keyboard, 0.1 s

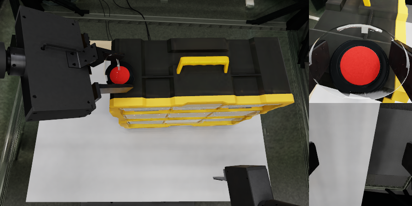R 200 547 -97, -13 99 -2, 9 -1 -100, 84. L -52 351 159, 74 64 21, 27 1 -96, 59. Camera 693, 4 96 27, 100 -4 0

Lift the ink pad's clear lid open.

L> d1 x2
